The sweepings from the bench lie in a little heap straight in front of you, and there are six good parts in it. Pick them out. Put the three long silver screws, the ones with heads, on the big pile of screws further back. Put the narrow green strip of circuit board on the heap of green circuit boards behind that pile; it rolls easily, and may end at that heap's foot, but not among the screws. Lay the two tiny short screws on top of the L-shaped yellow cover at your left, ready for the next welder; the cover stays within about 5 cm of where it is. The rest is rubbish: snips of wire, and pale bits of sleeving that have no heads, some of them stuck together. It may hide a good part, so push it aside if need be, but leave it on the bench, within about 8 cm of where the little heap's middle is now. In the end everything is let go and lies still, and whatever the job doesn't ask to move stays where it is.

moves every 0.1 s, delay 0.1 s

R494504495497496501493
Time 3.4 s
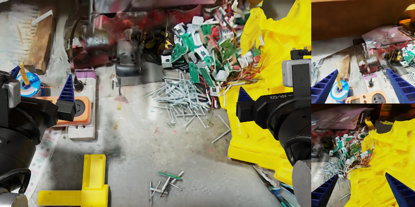C569 R556665323488560579599500514104e566658219 L448661329516526595599502483104e431656198

R487507489494492501494
R478513481488485502483e530492512
R469518474484479504485e538489517
R466522469481475503476
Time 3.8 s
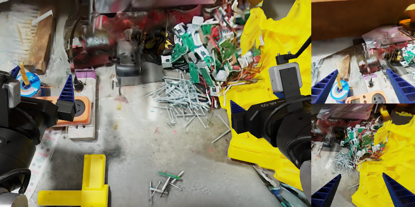C569 R548669316473569567595508531088e572656221 L448661329516526595599502483104e431656198

R461525466479473504482
R461527467485472502474e517489518
R462530467491472500481e519490510
R463535465501470495473
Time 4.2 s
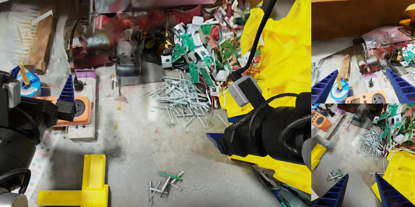C569 R531679303448579532574523563056e579652228 L448661329516526595599502483104e431656198

R461536466511469494480
R464535467512472494470
R468532470510475495479e504501490
R477522479507482497490e505499496
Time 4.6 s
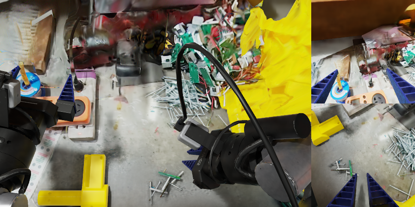C569 R513695289444581519538504592014e581653224 L448661329516526595599502483104e431656198

R486517485504488497500
R493508493502494499500
R498503497
hold
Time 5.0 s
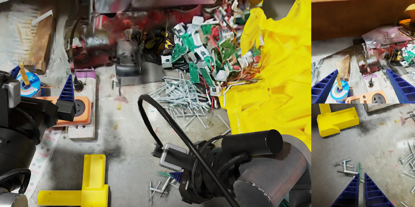C569 R510699286444582516528500596014e582652223 L448661329516526595599502483104e431656198

hold
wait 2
R499502500
R497503499
R496504499
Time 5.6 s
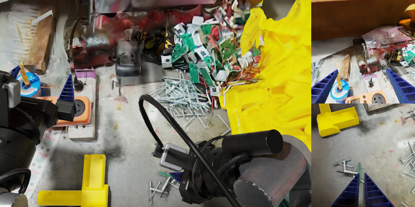C569 R510700286444582516528500596014e581653223 L448661329516526595599502483104e431656198

R496504498
R496504498
R495504498500499499500
R495505499
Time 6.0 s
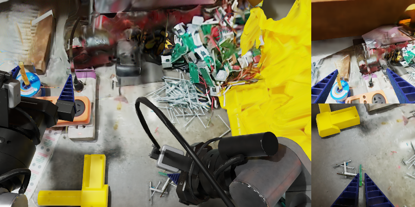C569 R508701285445582516528500596014e580653222 L448661329516526595599502483104e431656198

R497503500
R497502500
R496503500
R495503500
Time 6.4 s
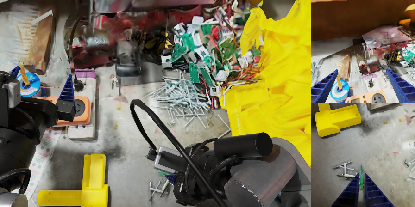C569 R507703285445582515527500596014e580653223 L448661329516526595599502483104e431656198

R496503500
R495503501
R495504501
R495504501
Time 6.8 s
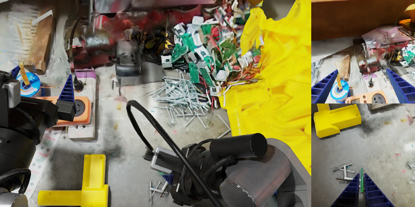C569 R506704285445582515527500596014e578654223 L448661329516526595599502483104e431656198

R497502501
R497502501
R496503501
R496503500
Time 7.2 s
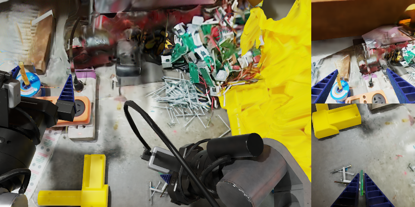C569 R505705286445582515527500596014e578654223 L448661329516526595599502483104e431656198

R497503500
R499503500
R499503500
R499504500
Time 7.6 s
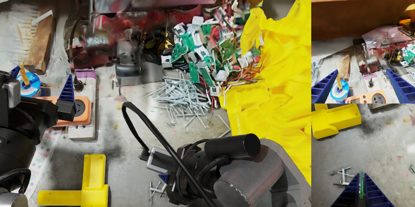C569 R504706286445582516527500596014e577654223 L448661329516526595599502483104e431656198

R499504500
R499504499
R499504499
R499504499
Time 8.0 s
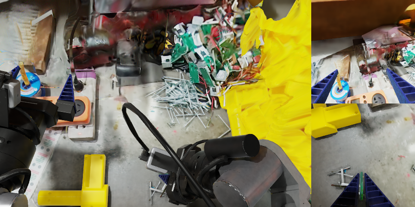C569 R504708286445582516527500596014e577654223 L448661329516526595599502483104e431656198

R500500500
R500500500
hold
hold
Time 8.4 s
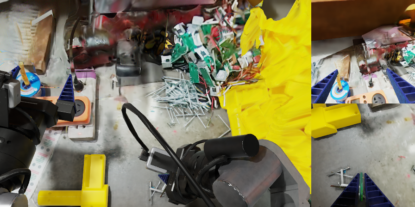C569 R504708286445582516527500596013e577654223 L448661329516526595599502483104e431656198

hold
R500500500500500500486
R500500500500499501486
R499494501
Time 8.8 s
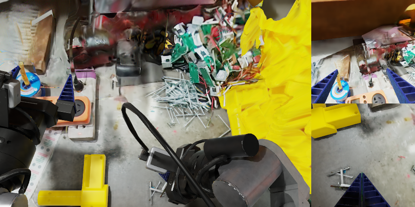C569 R504708286444582515527500596005e577654223 L448661329516526595599502483104e431656198

R500487504
R499482503
R499483502
R499490501
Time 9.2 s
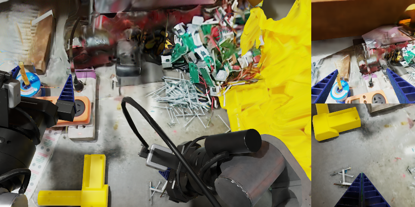C569 R504703287444582515527501596005e577654225 L448661329516526595599502483104e431656198

R500495501
R500498500
hold
hold
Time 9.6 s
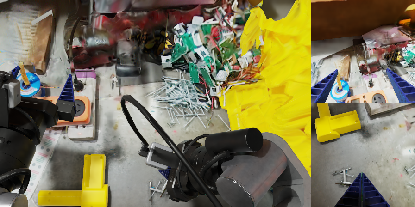C569 R504702287444582515527500596005e577654226 L448661329516526595599502483104e431656198

R500494503498504497496
R501488506496508495496
R500480512494513491496
R503477517492519487496
R503478527490522485496e474480557
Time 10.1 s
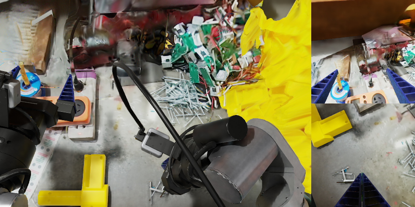C569 R506695291459590516547506588005e570651238 L448661329516526595599502483104e431656198

R505482532488524483496e472469564
R508488540488524481496
R508493541487525481496
R511496546498527490496e488465535
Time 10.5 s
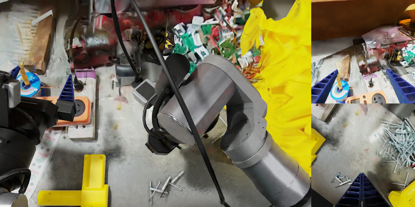C569 R508690303484598508575507566005e561641257 L448661329516526595599502483104e431656198

R510497550511529499496
R512501550515530503496
R510500549516529504496
R510501543514526503496e505494505
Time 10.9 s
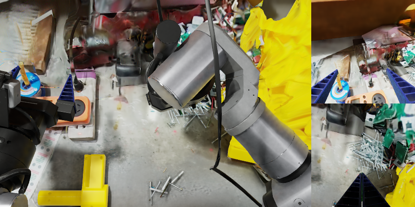C569 R514689327495595530598498521005e559633265 L448661329516526595599502483104e431656198

R507501538512523503496e502491507
R507500529509516501496
R504501518506510501496
R501501508503505501496
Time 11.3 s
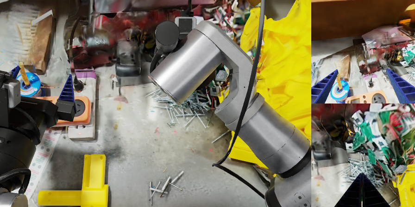C569 R517689339502590543600500496005e559631266 L448661329516526595599502483104e431656198

hold
Re502497502
Re502497502
hold
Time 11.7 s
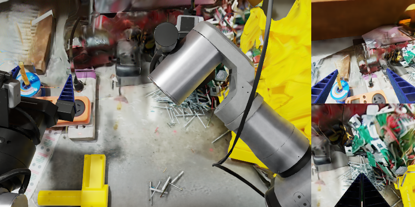C569 R517689340502590544600501493005e559631266 L448661329516526595599502483104e431656198

hold
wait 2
R500500509503500500496
R500501517507500500496
R502502531513500499496
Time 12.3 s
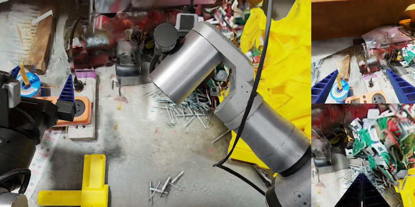C569 R517689343502588548600501493005e559631267 L448661329516526595599502483104e431656198

R503504541517500499496
R503509540514500499496
R502514536510500499496
R502513526505501499496e487489508
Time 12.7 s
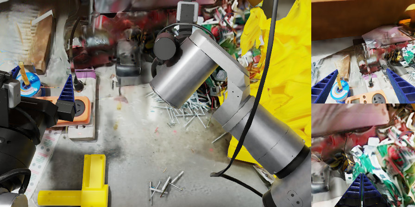C569 R518691360503576565600501494005e557631267 L448661329516526595599502483104e431656198

R502511516e488486509
R501504509
R501502502
hold
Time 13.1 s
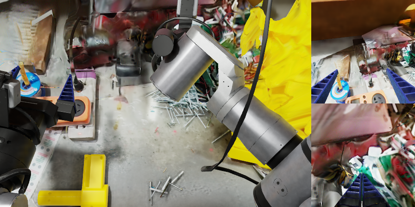C569 R519695366505574567600500493005e553628269 L448661329516526595599502483104e431656198

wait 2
R499502499
R499503500
R499504500
R500504500
R500503500
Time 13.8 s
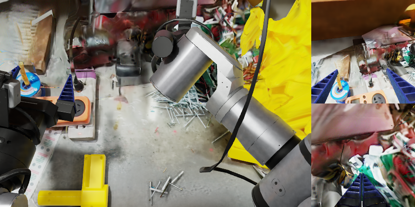C569 R519696366504574567600500493005e552627269 L448661329516526595599502483104e431656198

R500503500e502496503
R500504500e502495503
R502502502
R502504500
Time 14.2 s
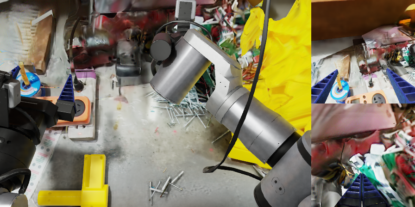C569 R518697366504574567600501493005e552627270 L448661329516526595599502483104e431656198

R500500500
hold
hold
hold
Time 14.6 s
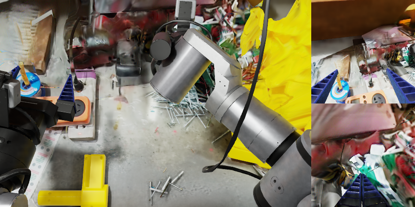C569 R518697366505574567600500493005e552626270 L448661329516526595599502483104e431656198

hold
R500500500500500500514
R500500500500500500505
hold
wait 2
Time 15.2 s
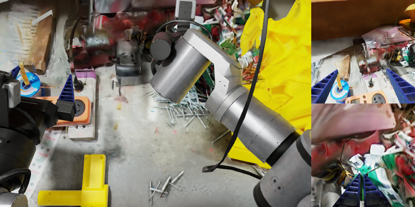C569 R518697366505574567600500493009e552626270 L448661329516526595599502483104e431656198

hold
R500493494
R500486488
R499485471495502501500
